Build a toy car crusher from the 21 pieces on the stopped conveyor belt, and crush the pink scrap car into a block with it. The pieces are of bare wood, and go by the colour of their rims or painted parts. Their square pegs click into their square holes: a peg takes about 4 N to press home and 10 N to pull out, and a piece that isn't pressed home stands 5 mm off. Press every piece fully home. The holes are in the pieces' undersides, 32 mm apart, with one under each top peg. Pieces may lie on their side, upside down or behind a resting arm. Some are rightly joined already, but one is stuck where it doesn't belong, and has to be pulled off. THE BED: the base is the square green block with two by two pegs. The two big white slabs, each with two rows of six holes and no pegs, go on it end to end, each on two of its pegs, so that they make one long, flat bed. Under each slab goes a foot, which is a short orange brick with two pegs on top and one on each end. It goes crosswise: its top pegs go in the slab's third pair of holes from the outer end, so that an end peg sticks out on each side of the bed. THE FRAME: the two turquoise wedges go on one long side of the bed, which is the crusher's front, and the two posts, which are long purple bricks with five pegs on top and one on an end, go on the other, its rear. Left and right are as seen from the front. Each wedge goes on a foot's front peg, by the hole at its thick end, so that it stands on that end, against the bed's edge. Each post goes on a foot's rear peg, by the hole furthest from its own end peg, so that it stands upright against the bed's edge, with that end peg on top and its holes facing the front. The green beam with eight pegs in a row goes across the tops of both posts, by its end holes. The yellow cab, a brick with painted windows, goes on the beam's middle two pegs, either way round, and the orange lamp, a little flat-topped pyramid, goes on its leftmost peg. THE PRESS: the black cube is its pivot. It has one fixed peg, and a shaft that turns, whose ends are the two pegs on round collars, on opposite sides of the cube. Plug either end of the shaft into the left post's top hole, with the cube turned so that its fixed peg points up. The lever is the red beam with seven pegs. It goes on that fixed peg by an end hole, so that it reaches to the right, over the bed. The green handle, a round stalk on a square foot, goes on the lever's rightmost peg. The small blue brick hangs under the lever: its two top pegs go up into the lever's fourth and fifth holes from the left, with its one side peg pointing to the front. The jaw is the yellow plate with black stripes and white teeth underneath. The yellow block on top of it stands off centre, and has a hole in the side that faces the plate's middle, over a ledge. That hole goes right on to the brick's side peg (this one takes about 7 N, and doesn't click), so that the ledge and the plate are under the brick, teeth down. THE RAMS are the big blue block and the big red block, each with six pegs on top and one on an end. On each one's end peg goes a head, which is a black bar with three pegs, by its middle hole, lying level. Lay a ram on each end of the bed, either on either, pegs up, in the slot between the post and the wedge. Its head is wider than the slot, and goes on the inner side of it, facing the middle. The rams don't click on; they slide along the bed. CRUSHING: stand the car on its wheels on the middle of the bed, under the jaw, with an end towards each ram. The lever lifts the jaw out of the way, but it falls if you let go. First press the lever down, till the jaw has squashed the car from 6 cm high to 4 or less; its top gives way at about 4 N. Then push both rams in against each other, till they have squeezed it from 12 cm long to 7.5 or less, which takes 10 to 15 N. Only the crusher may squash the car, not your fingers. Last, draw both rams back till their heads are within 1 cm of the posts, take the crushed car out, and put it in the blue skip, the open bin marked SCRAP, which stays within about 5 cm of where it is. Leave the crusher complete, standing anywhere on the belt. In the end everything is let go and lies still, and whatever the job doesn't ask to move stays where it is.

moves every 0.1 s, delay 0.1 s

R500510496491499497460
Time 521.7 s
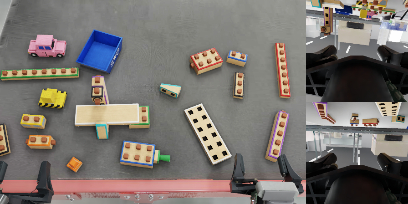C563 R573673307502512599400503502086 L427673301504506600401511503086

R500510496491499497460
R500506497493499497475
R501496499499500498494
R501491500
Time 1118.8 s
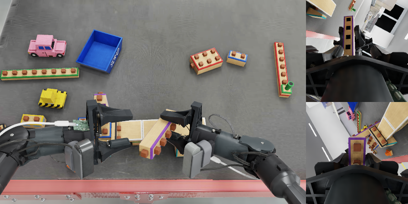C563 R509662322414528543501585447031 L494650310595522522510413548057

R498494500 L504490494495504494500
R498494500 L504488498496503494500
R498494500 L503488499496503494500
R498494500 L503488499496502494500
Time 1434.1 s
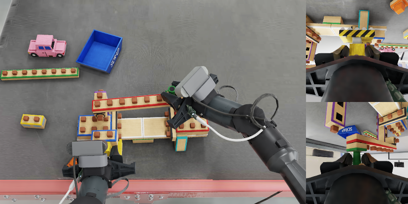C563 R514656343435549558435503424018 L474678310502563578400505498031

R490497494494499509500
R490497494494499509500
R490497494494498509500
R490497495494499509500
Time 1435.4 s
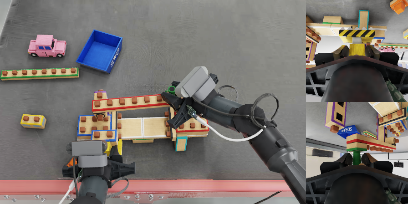C563 R514656343435549558435503424018 L474678310502563578400505498031

R490497495494499509500
R491497495494499509500
R490497495494499509500
R490497495494499508500
R489498493495495506500 L502499501
R489499493495491503500 L505498503
R488499492493488502500 L508495506499500499490
R488499491492486502500 L512493508
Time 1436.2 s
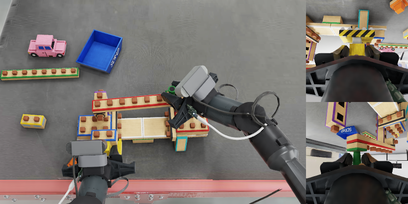C563 R514656343434551556438505422018 L474678311501563578400506497031

R487499489490486503500 L517494510499500498490
R486498488490485503500 L520496510
R486497489491489505500 L522497509499501497490
R487496489493493507500 L523497509499502497490
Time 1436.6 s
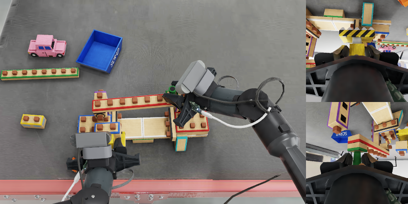C563 R514657342432558544449505414018 L477675315501562578400507495031

R487495490494496509500 L524498508499502497490
R487494491494497509500 L524499508499502497490
R486494491494497509500 L524500507499502497490
R486494491494497509500 L524501507499502497490
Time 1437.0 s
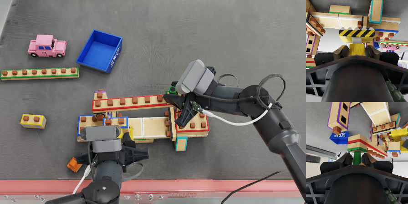C563 R514657342432559543450505414018 L482674318501562578400508495031

R486494491494497510500 L524502506499502496490
R486494491494497510500 L525502505499502496490
R487494491494497510500 L525503505499502496490
R486494491494498510500 L524504505499501495490
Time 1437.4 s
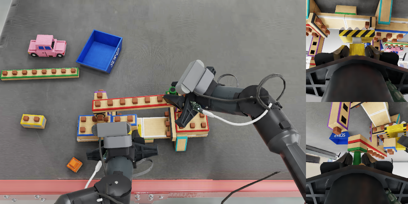C563 R515658342432559543450506413018 L488676320502563578400508496031

R486494491494498510500 L524506505499501494490
R486494491494498510500 L524507506500501494490
R486494492494498510500 L523507509500501494490
R486494492494498510500 L521506510500501493490
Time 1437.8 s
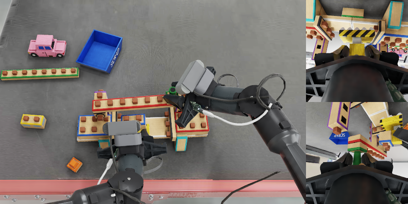C563 R515658342432559543450506413018 L493680322502563577401509495031

R486494492494498510500 L516501508500501494490
R486494491494498510500 L513497509500501494490
R486494492494498510500 L512495510500501494490
R487494492494498510500 L511494510500501494490
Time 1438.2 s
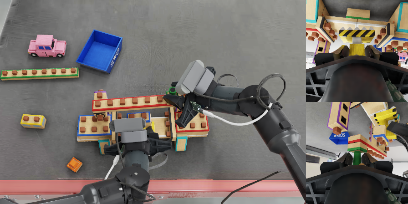C563 R515658342432559543450506413018 L496683326504563577401512495031

R487494492494498510500 L510494508500501494490
R487494492494498510500 L510493507500501495490
R487494492494498509500 L510491507500501495490
R487494492494498509500 L509491508500501494490
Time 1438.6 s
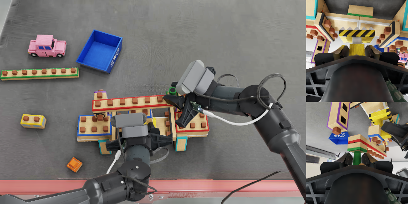C563 R514658342432559543451505413018 L497683329504563577401513494031

R487493493494498509500 L509491506500502494490
R487493493495498509500 L508492503500502495490
R487494492495498509500 L508492501500502496490
R487494492495498509500 L508491500500502496490
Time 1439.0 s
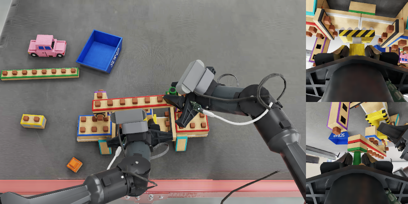C563 R514658342431559542451505413018 L497683331504563577401515494031

R487494492494499509500 L508491500500502496490
R487494492494499509500 L507491500500502496490
R487494492495498509500 L507492499500502496490
R487494492495498509500 L507492499500502496490
